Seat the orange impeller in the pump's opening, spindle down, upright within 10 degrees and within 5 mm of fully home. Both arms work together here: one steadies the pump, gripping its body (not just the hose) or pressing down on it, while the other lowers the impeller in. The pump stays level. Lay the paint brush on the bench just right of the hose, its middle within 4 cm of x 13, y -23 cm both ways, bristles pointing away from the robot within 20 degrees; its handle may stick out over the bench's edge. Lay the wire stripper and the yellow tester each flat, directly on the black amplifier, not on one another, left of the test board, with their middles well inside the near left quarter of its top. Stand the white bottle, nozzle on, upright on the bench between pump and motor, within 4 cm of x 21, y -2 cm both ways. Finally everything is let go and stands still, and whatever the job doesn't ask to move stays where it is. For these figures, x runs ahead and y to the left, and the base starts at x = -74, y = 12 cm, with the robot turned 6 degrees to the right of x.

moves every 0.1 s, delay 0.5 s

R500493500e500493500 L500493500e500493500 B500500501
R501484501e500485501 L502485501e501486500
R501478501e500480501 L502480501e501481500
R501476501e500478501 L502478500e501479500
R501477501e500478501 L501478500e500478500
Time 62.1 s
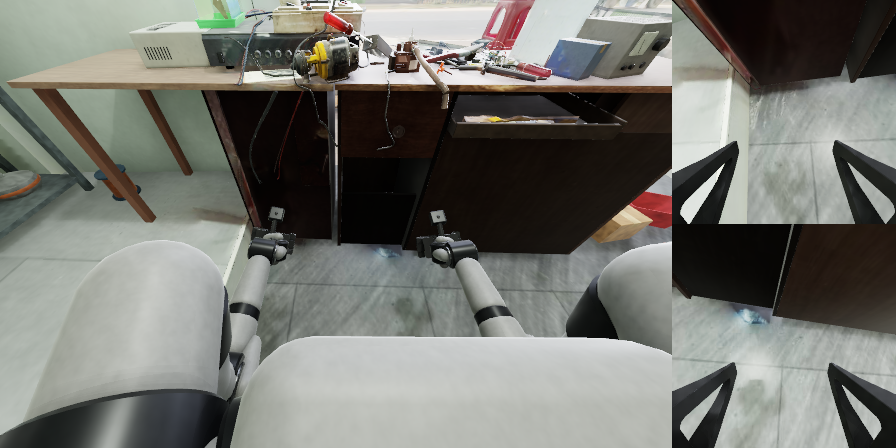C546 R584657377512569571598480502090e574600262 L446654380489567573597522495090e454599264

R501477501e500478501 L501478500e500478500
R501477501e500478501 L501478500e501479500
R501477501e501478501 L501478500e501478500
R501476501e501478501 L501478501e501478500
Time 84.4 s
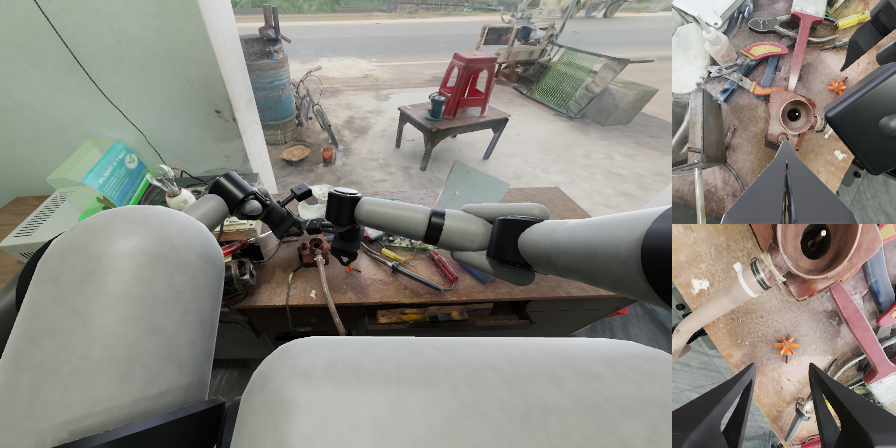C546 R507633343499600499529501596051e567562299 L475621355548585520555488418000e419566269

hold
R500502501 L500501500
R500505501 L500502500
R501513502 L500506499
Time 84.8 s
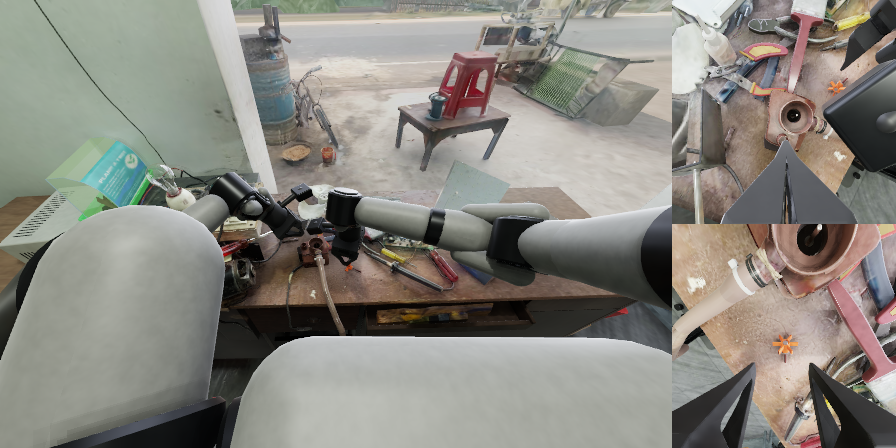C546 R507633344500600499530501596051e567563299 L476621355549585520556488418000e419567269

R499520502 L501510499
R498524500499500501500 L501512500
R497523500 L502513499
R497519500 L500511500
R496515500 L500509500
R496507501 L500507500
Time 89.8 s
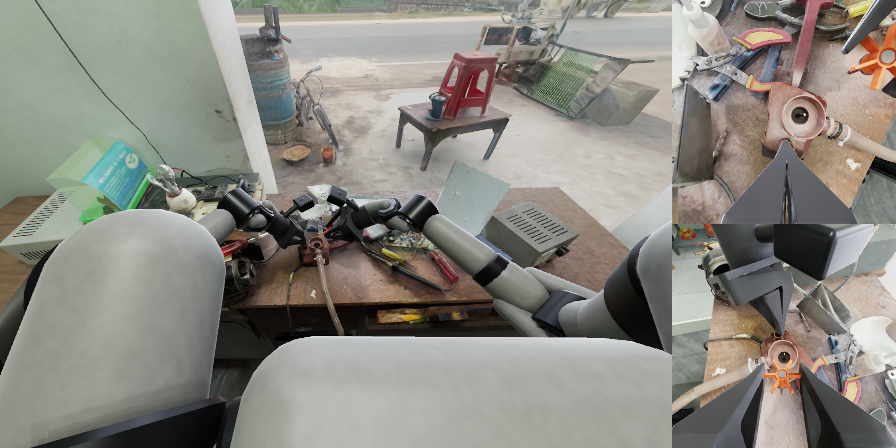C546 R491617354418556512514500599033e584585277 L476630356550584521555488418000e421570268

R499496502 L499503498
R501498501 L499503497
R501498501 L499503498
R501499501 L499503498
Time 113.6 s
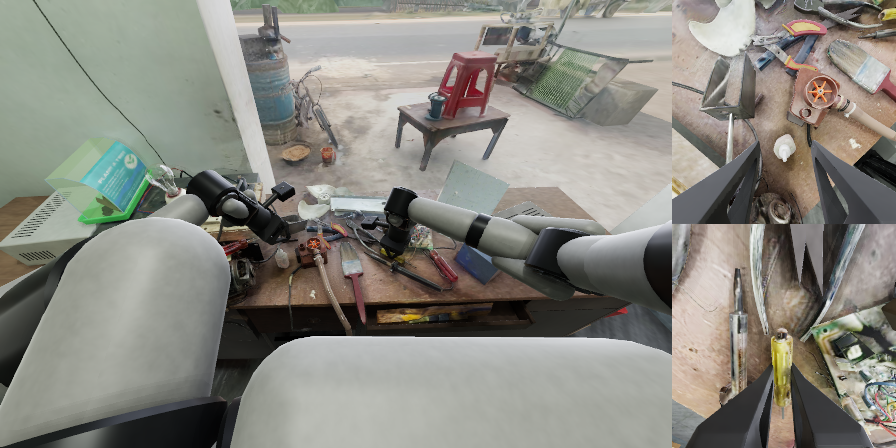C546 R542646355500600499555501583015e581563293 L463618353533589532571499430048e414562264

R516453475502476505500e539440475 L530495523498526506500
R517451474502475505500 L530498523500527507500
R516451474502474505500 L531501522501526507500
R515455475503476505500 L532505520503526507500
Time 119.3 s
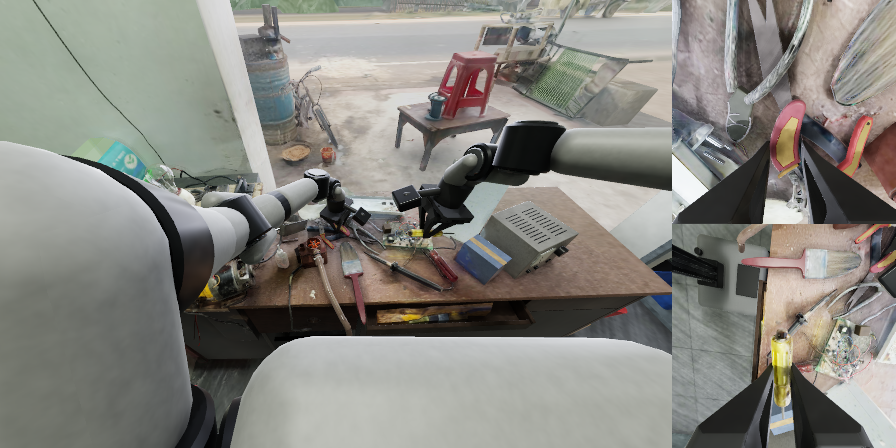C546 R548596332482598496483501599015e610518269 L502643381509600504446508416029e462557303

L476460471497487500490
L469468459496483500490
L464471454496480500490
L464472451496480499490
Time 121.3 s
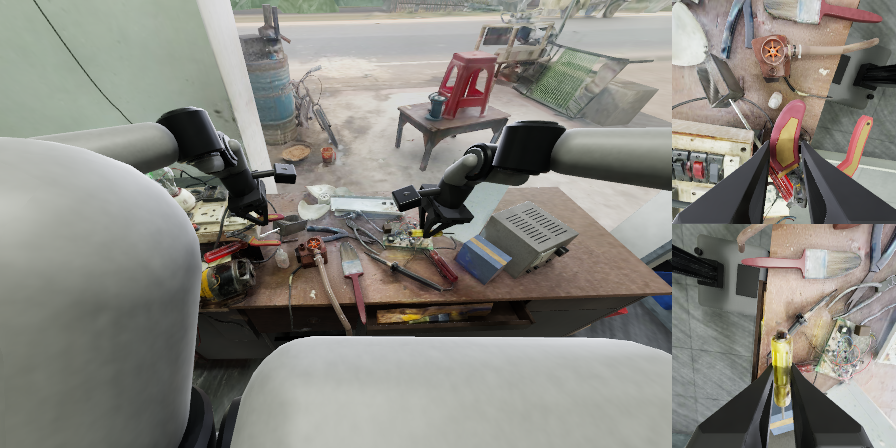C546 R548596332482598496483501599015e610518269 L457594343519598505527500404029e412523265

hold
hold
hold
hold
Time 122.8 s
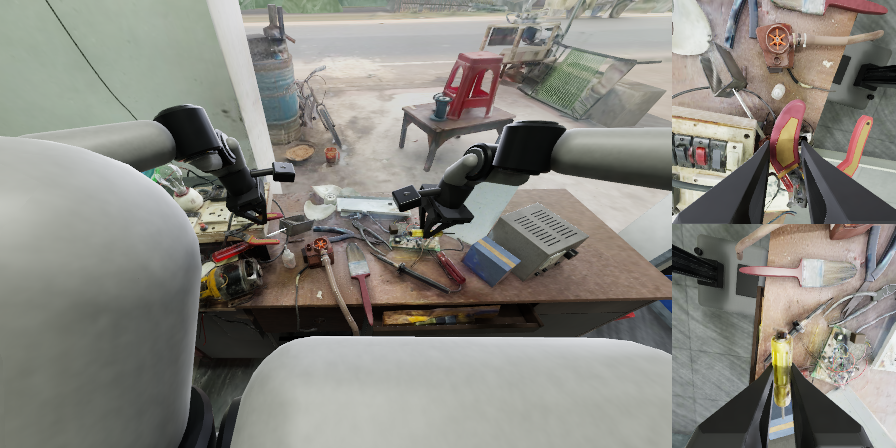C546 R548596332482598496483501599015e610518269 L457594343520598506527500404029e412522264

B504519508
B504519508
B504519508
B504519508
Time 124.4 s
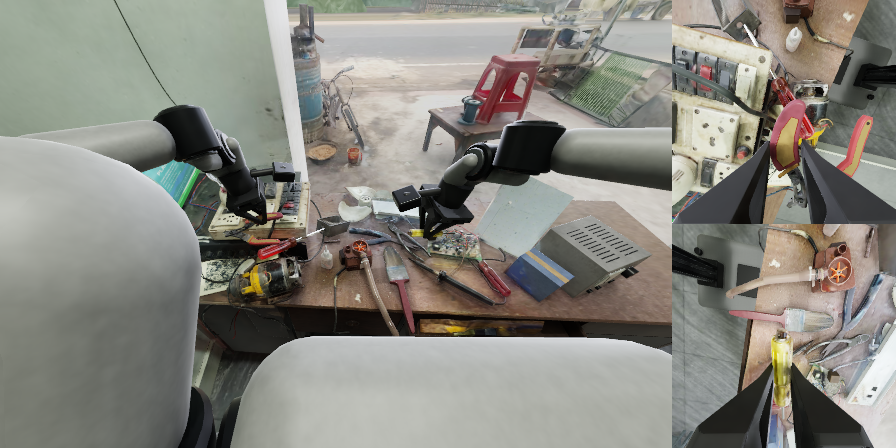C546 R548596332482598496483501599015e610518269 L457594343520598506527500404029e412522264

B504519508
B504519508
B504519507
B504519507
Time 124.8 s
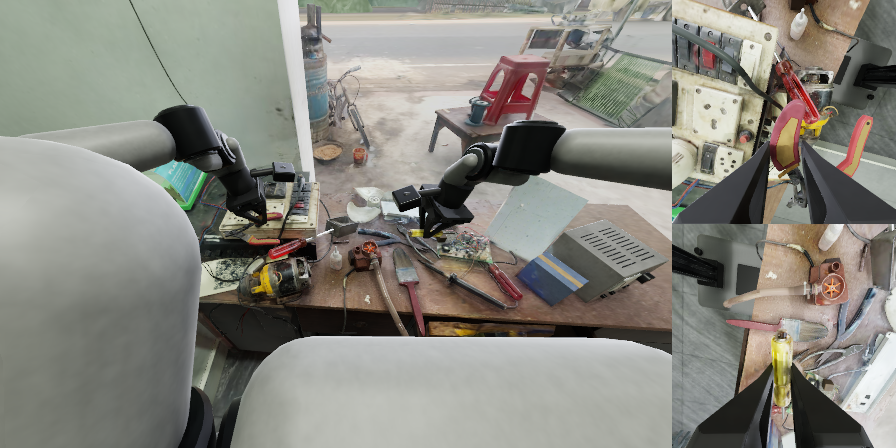C546 R548596332482598496483501599015e610518269 L457594343520598506527500404029e412522264

B504519508
B504519508
B503519508
B503518508
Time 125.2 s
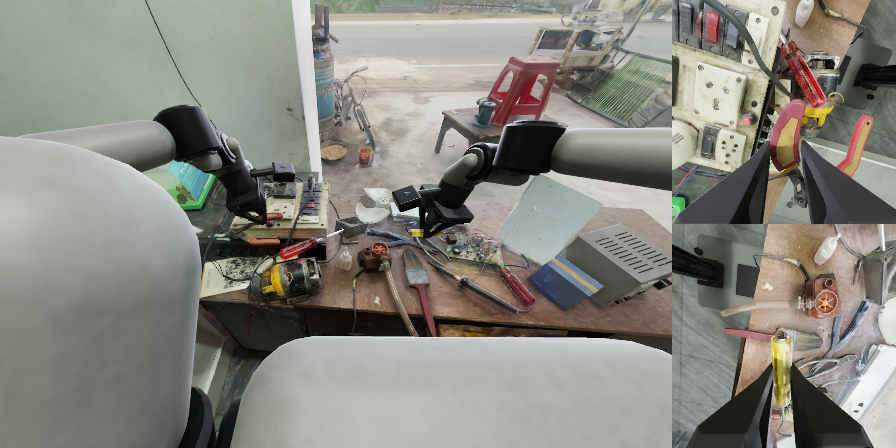C546 R548596332482598496483501599015e610518269 L457594343520598506527500404029e412522264

B503518508
B504518508
B504519508
B504519508
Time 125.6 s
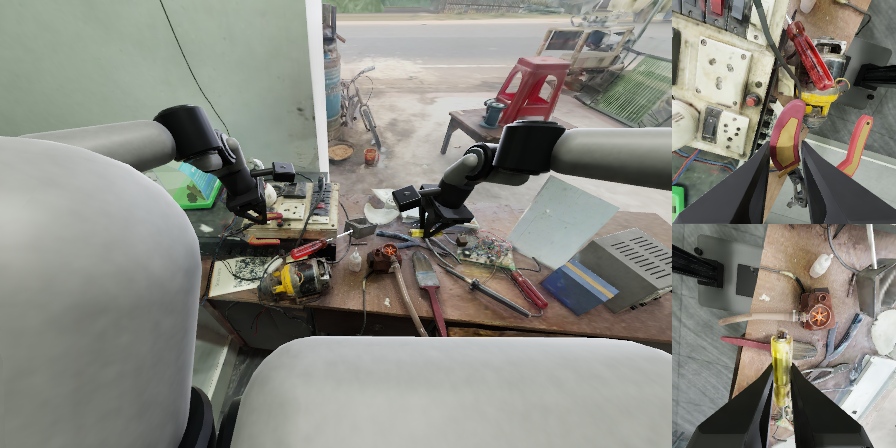C546 R548596332482598496483501599015e610518269 L457594343520598506527500404029e412522264

B504519508
B504519508
B504519508
B504519508
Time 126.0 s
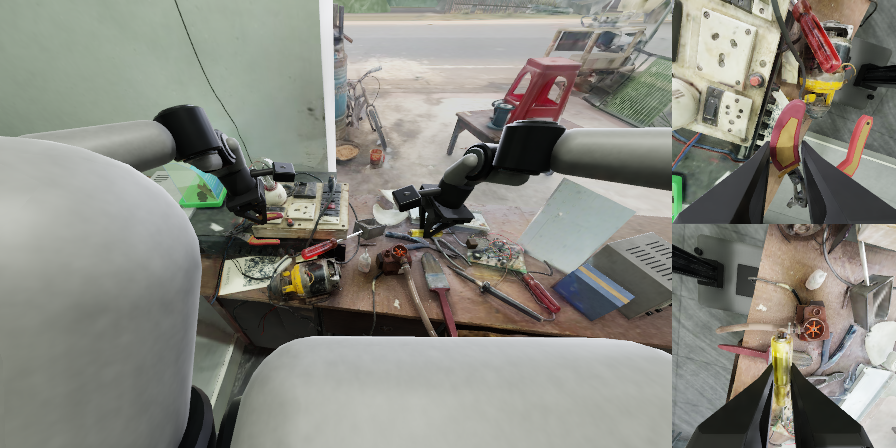C546 R548596332482598496483501599015e610518269 L457594343520598506527500404029e412522264

B504519508
B504519508
B504519508
B504518507
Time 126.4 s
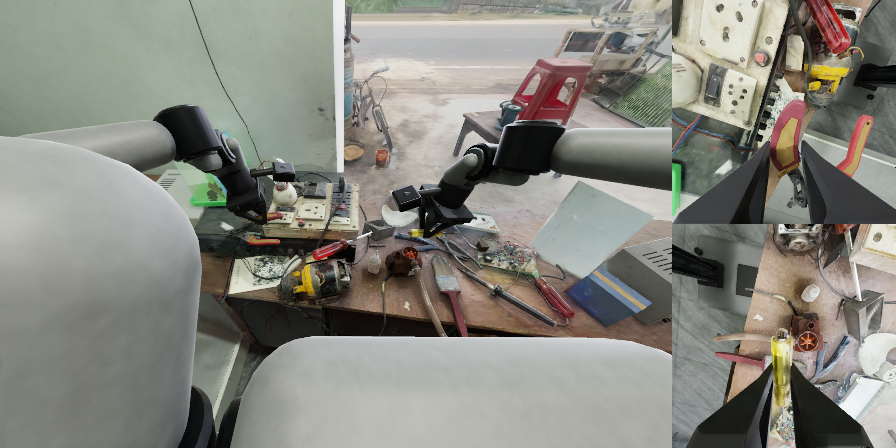C546 R548596332482598496483501599015e610518269 L457594343520598506527500404029e412522264

B504518508
B504518508
B504519508
B504519508
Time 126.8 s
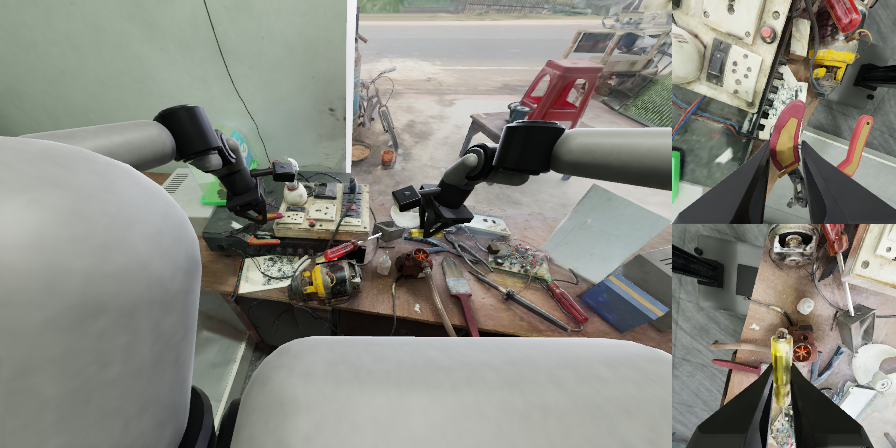C546 R548596332482598496483501599015e610518269 L457594343520598506527500404029e412522264

B504519508
B504519508
B504519508
B504519508
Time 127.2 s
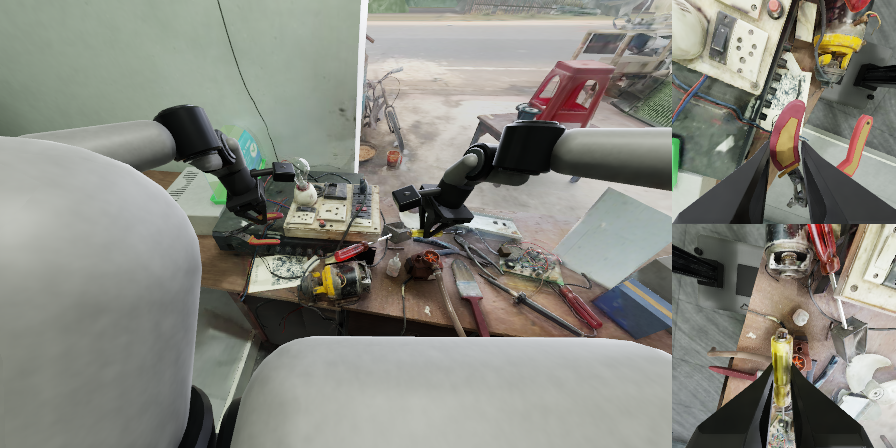C546 R548596332482598496483501599015e610518269 L457594343520598506527500404029e412522264

B504519508
B504519508
B504518508
B504518508
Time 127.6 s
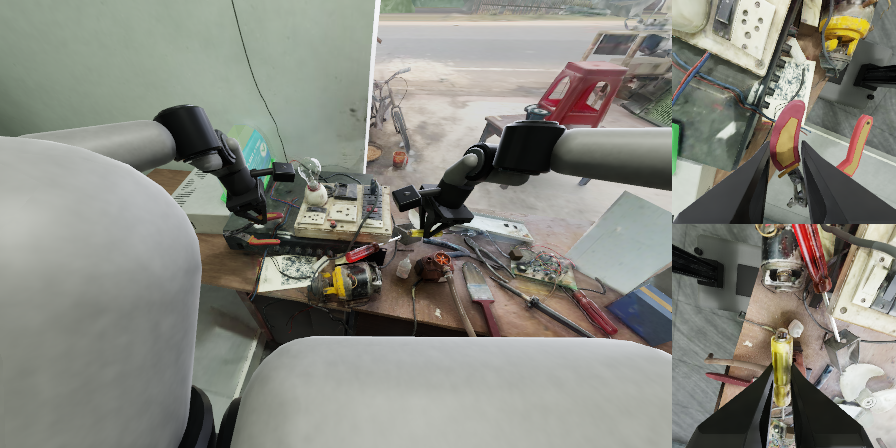C546 R548596332482598496483501599015e610518269 L457594343520598506527500404029e412522264

B504518507
B503519507
B503519508
B503519508
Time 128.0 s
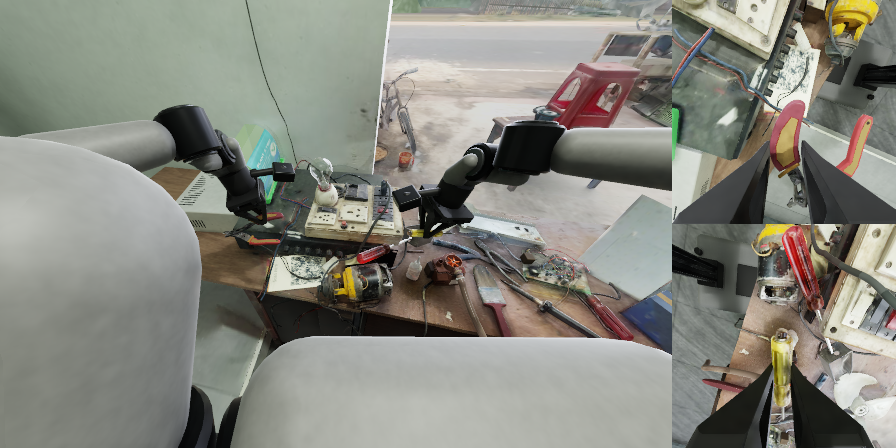C546 R548596332482598496483501599015e610518269 L457594343520598506527500404029e412522264

B503519508
B503519508
B503519508
B503519508
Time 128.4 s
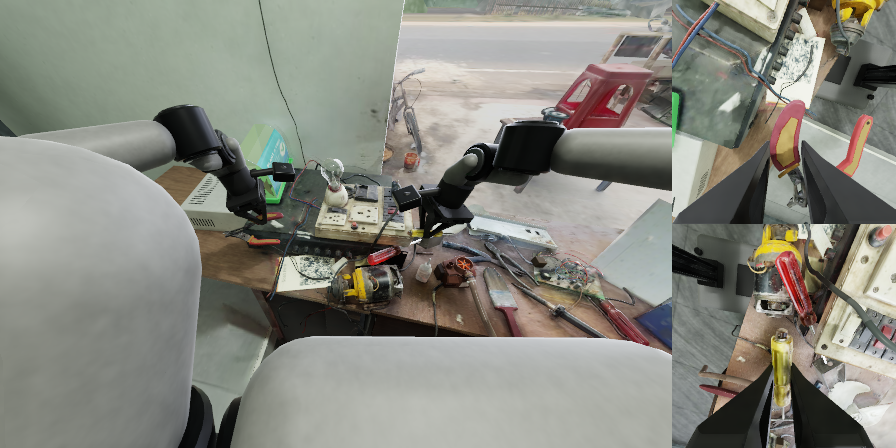C546 R548596332482598496483501599015e610518269 L457594343520598506527500404029e412522264

B503519508
B503519508
B503519508
B502519508
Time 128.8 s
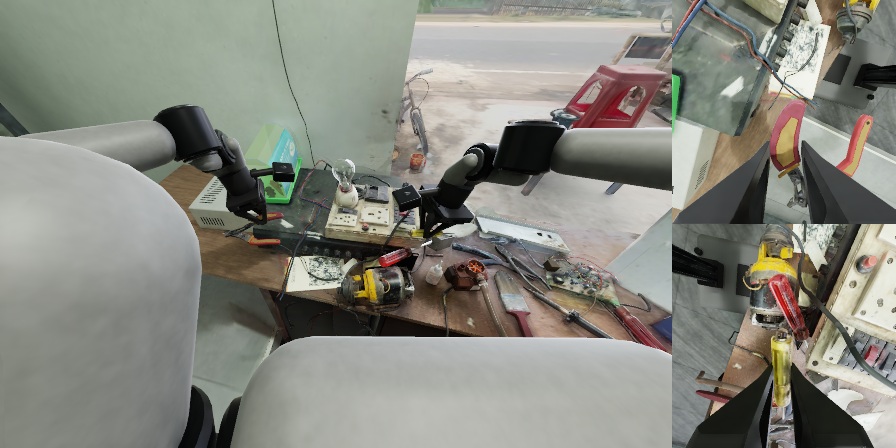C546 R548596332482598496483501599015e610518269 L457594343520598506527500404029e412522264

B502519508
B502519508
B502519508
B503519508
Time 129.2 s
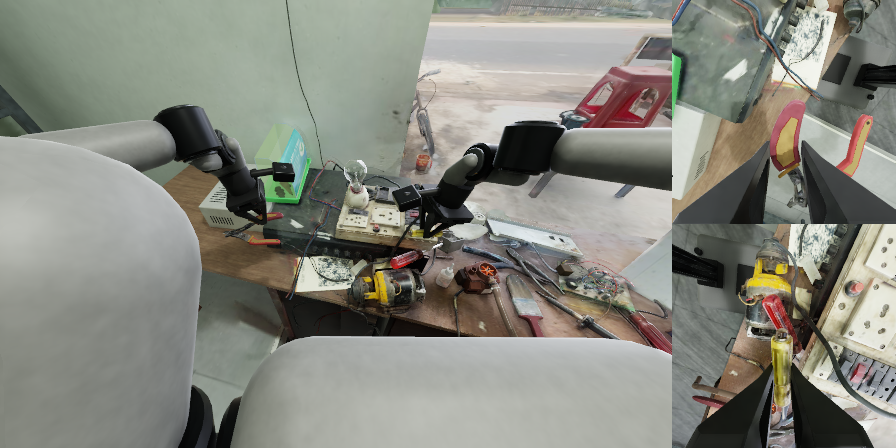C546 R548596332482598496483501599015e610518269 L457594343520598506527500404029e412522264

B502514505
B501509503
hold
hold
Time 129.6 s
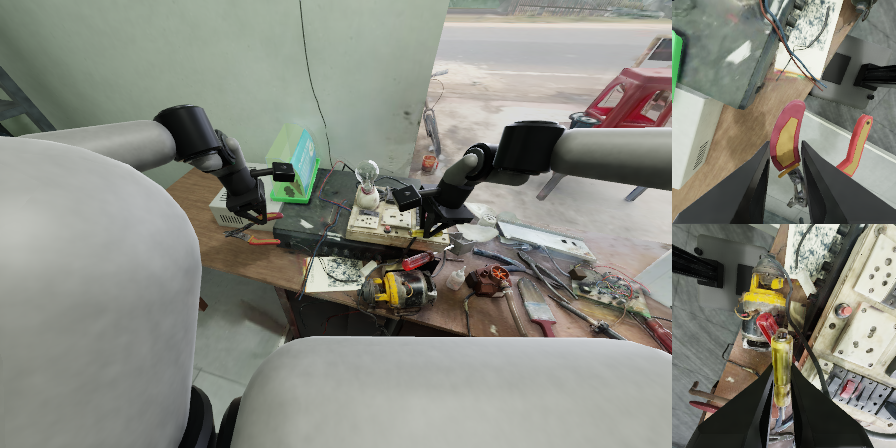C546 R548596332482598496483501599015e610518269 L457594343520598506527500404029e412522264

hold
hold
R495499501501497500500
R489500502501493500500
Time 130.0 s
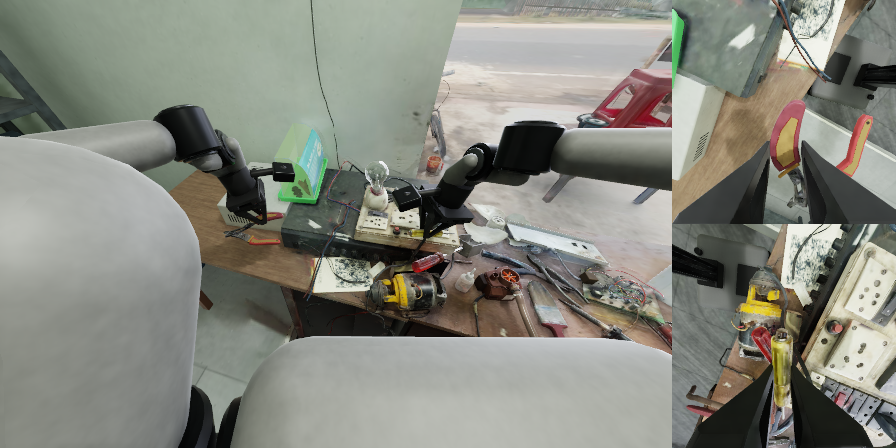C546 R548596332482598496483501599015e610518269 L457594343520598506527500404029e412522264

R475501504501486498500
R461502506501479497500
R451502508502474498500
R448501509503473497500
R447502509502473497500
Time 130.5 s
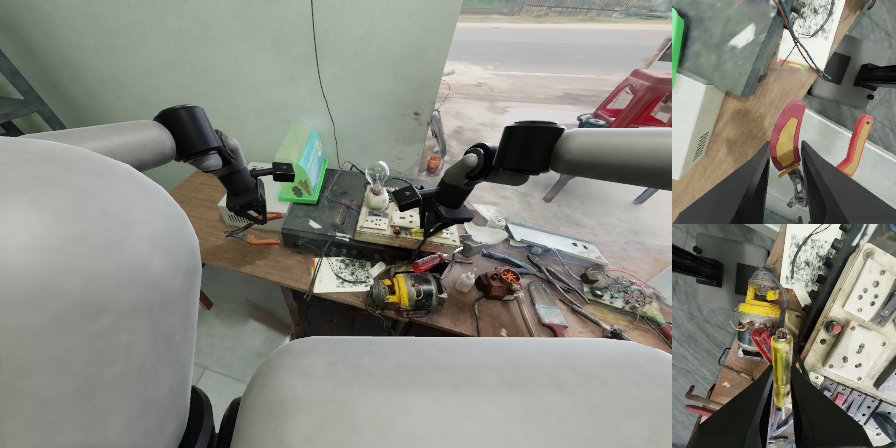C546 R548596333483598497480500598015e609519271 L457594343520598506527500404029e412522264

R446502509502472497500
R450503513503472497500
R452504515503473497500
R462509527503475498500
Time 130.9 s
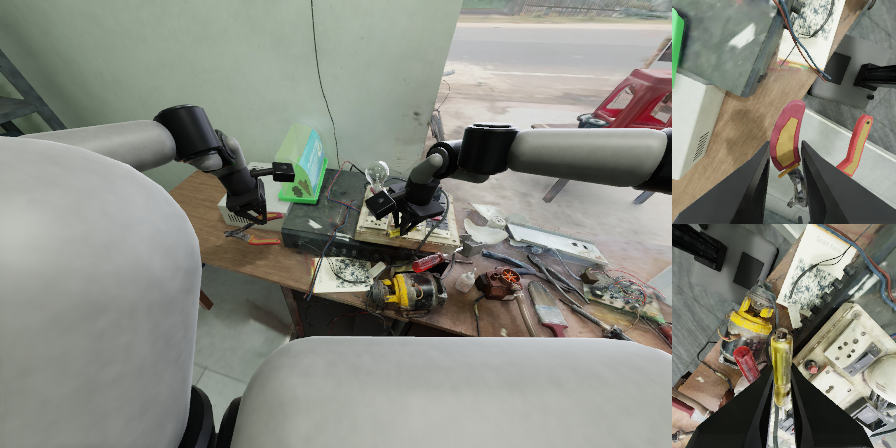C546 R533597336488599495453499588015e604522280 L457594343520598506527500404029e412522264

R470514537503476499500
R482522544502479498500
R487525546501480499500e449515519
R489527538501485500500e451512514
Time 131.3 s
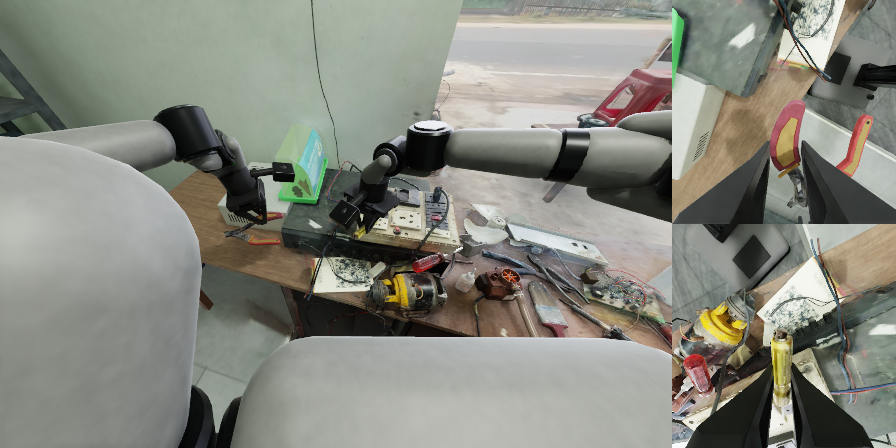C546 R514599340495600494422500563015e591529293 L457594343520598506527500404029e412522264

R489527529501489501500
R491527516500493501500
R495527507
R496521501
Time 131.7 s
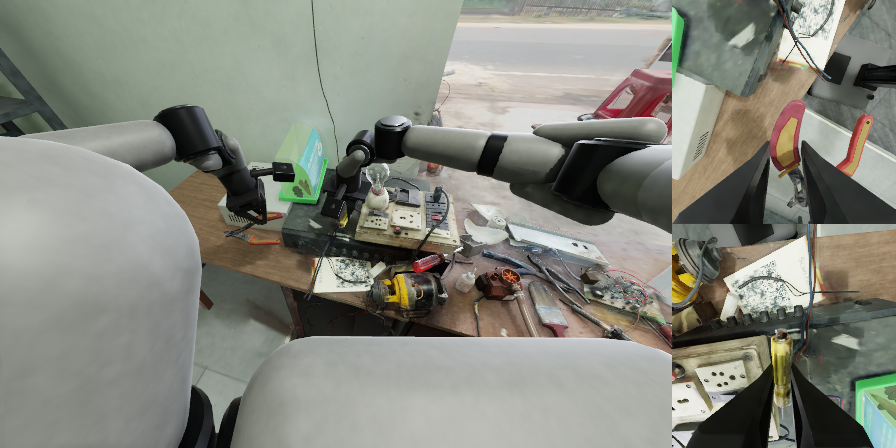C546 R506607360500600498405501531015e572536302 L457594343520598506527500404029e412522264

R498516501
R496508500
R496504499
R498501499
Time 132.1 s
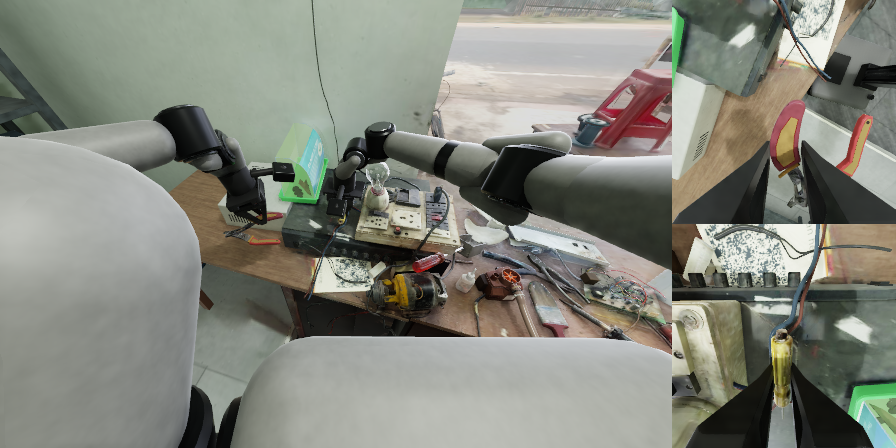C546 R505617369501600500402501522015e559541306 L457594343520598506527500404029e412522264

hold
hold
hold
hold
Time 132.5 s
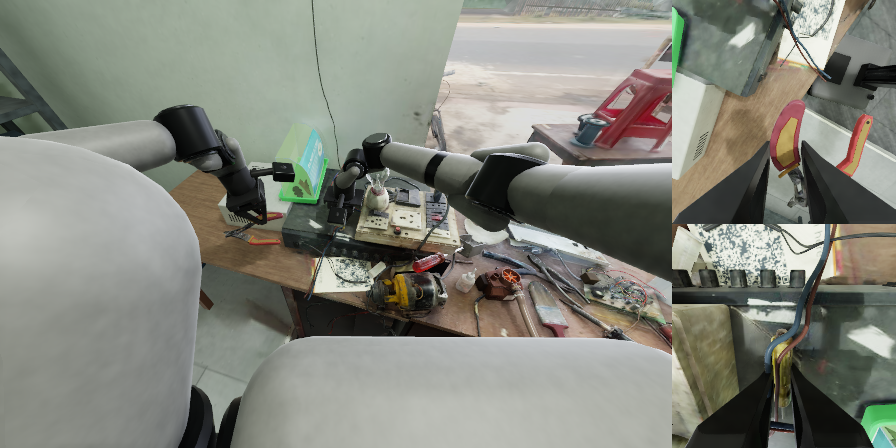C546 R505623370501600499402501522015e555543306 L457594343520598506527500404029e412522264

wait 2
R500499500500500500518
R500499500500500500518
R500499500500500500512
hold
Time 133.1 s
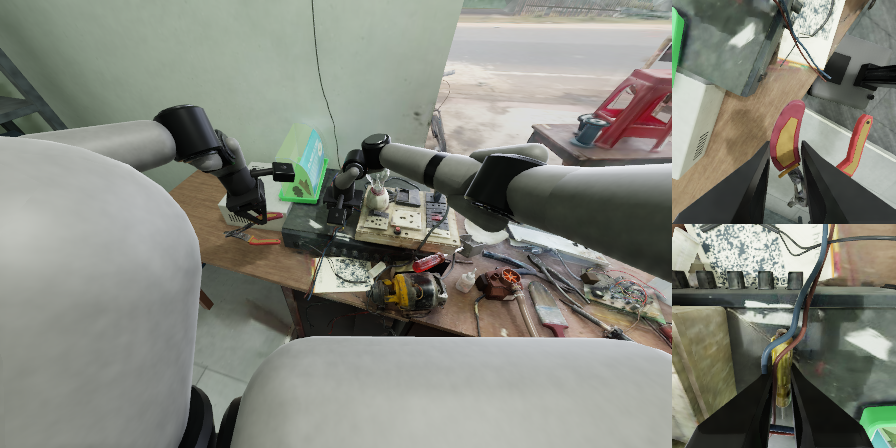C546 R504623370500600499402500521015e555544306 L457594343520598506527500404029e412522264

hold
hold
hold
R500497500
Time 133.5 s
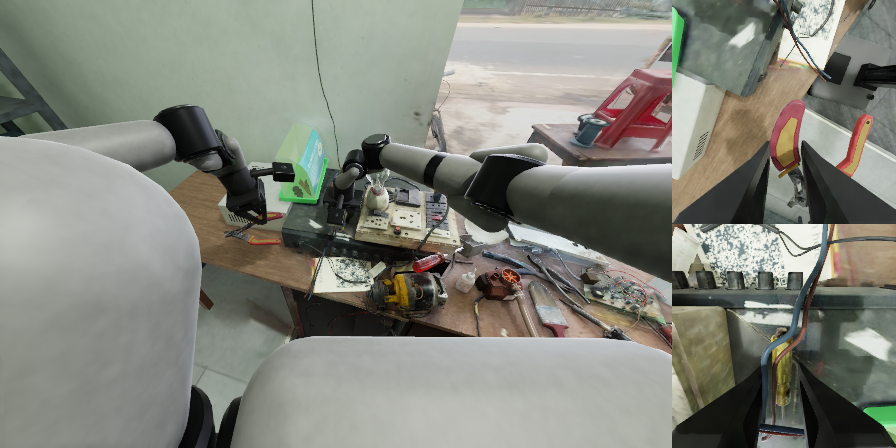C546 R504623370500600499402500521032e555544306 L457594343520598506527500404029e412522264

R500495500
R500482500
R499471500
R504460496501503499500
R510458490501506499500
R519466477499511499500 L504500503
R527474470499517499500 L506501506500501501490
R533484459498520499500 L519505515501504502490
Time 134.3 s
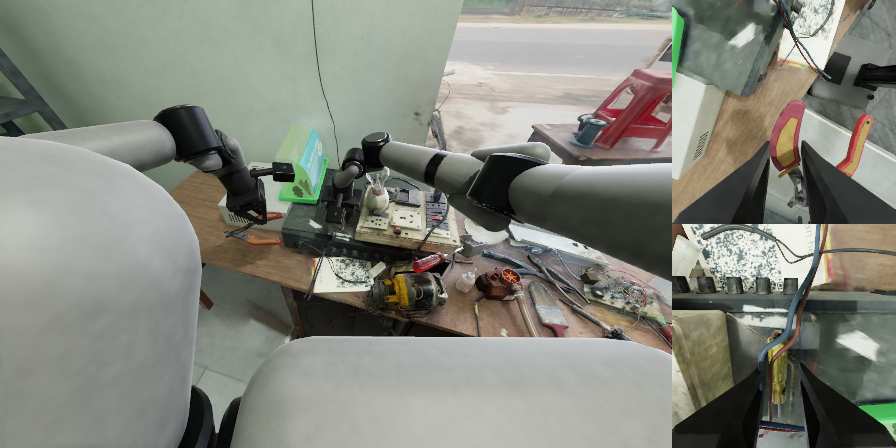C546 R502618369498600498402498520032e559541306 L457594343520598506527500404029e412522264

R535487456498522499500 L527509523501505503490
R532488459498520500500e539470473 L541514529501507503490
R527487464499518500500 L546515535501508504490
R520490476499513500500 L547515537501508503490
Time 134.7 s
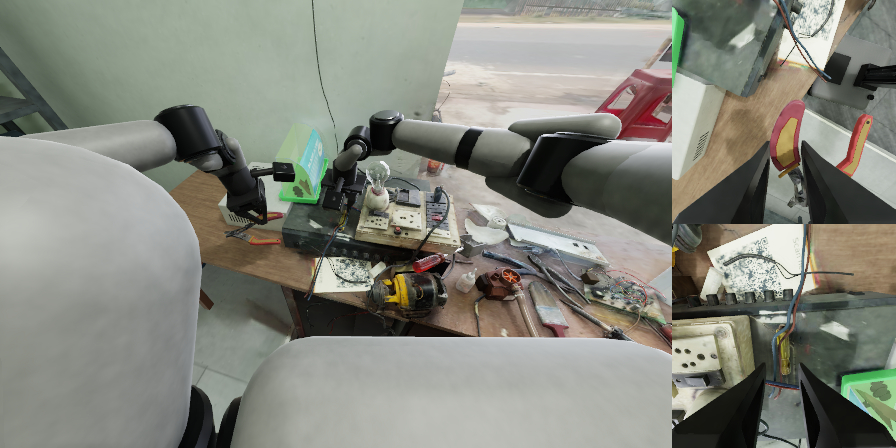C546 R505605362497600499405498531032e570534303 L458594344520598506527501404029e412523266

R513494484499508500500 L544514537502508502490
R507498493499505500500 L535517535501506501490
R503499495 L529520533500504501490
R500498497 L520521528
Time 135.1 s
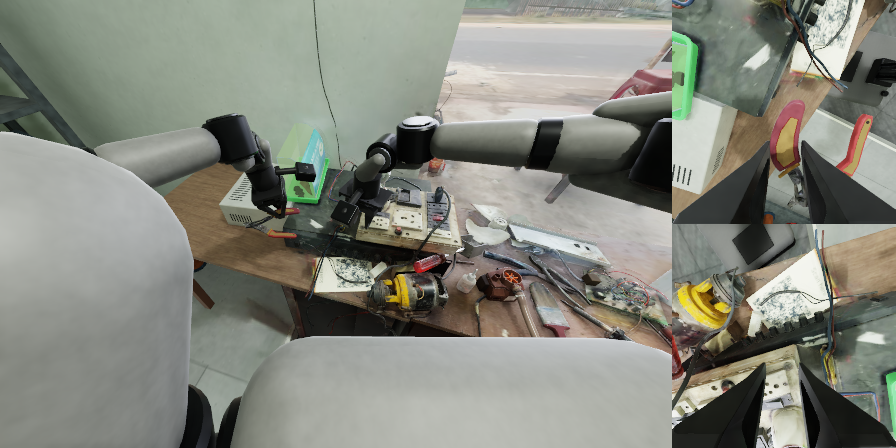C546 R516601344497600496417500556032e587524294 L467599354514599507520505402029e418531277

R500499497 L516522522
R500499498 L511521516
R501499498 L508520512
R501499498 L507515508
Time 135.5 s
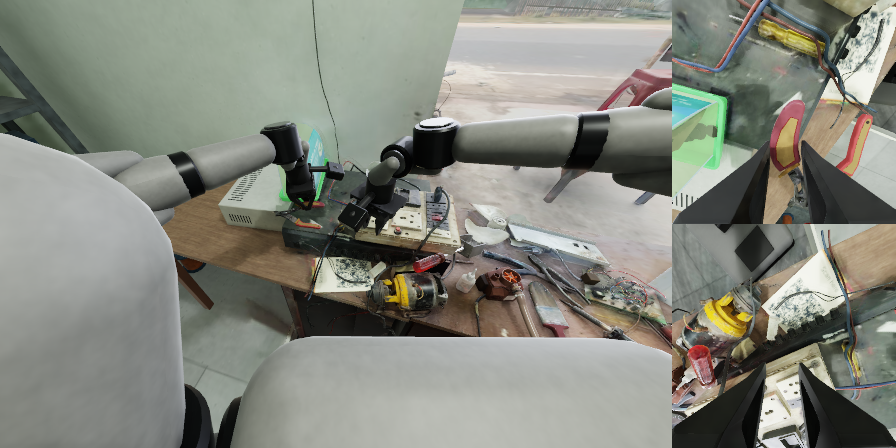C546 R520599339497600496423500564032e592520290 L480606369510599509513508401029e431540291

L506512506
L504508503
L503505502
L503501502
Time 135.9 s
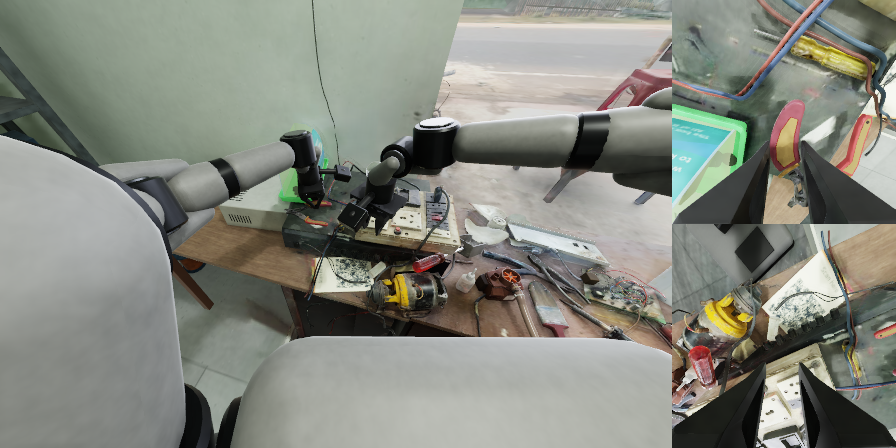C546 R520599339496600496423500564032e592520290 L484614379509599509512508401029e441545297

L502500502
L502500501
L502500501
L502500501
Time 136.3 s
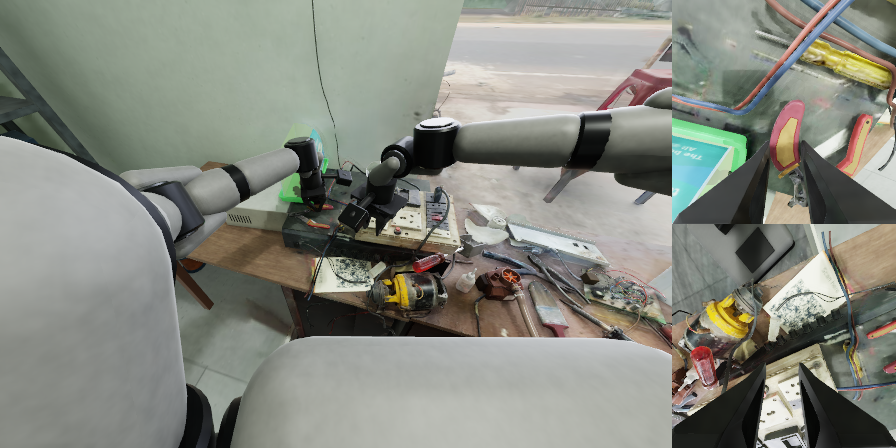C546 R520599338496600495424500564032e592520289 L485619380510599508512506401029e444548298

L502500501
hold
hold
hold
hold
